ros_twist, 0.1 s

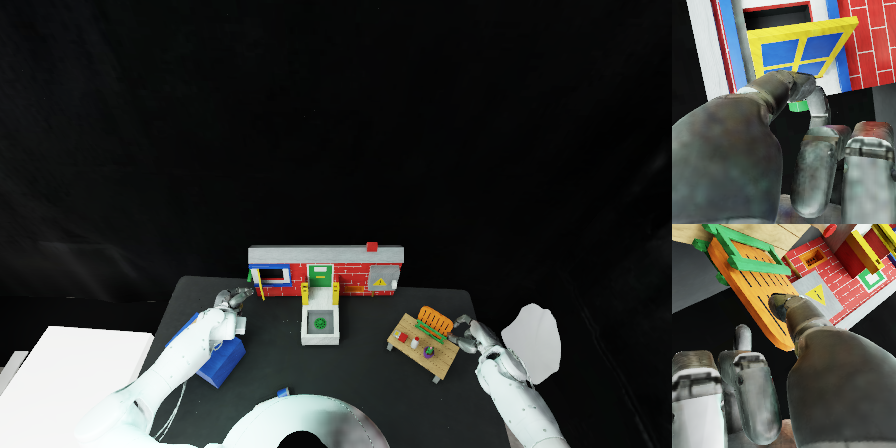R 455 -433 163, 43 50 -76, -75 66 1, 28, tips -52 -73 199, -49 -109 198, -26 -72 102, -8 -80 92, 10 -88 83. L 585 245 155, 64 -69 -34, 36 65 -67, 0, tips -37 93 184, -39 99 185, -23 77 100, -6 82 91, 13 89 80. Camera -47 -36 1183, 68 -1 -73, 2 -100 3

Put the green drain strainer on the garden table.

right_twist: {linear: {x: -0.150, y: -0.050, z: 0.048}, angular: {x: -0.14, y: -0.11, z: 0.04}}
right_gripper: {position: 0.022}
right_thumb: {thumb_x: 0.008, thumb_y: -0.015, thumb_z: -0.005}
right_index: {index_x: 0.000, index_y: 0.000, index_z: 0.000}
right_middle: {middle_x: 0.000, middle_y: 0.000, middle_z: 0.000}
right_ring: {ring_x: 0.000, ring_y: 0.000, ring_z: 0.000}
right_little: {little_x: 0.000, little_y: 0.000, little_z: 0.000}
left_twist: {linear: {x: 0.000, y: 0.000, z: 0.000}, angular: {x: 0.00, y: 0.00, z: 0.00}}
left_gripper: {position: 0.000}
left_thumb: {thumb_x: 0.000, thumb_y: 0.000, thumb_z: 0.000}
left_index: {index_x: 0.000, index_y: 0.000, index_z: 0.000}
left_middle: {middle_x: 0.000, middle_y: 0.000, middle_z: 0.000}
left_ring: {ring_x: 0.000, ring_y: 0.000, ring_z: 0.000}
left_little: {little_x: 0.000, little_y: 0.000, little_z: 0.000}
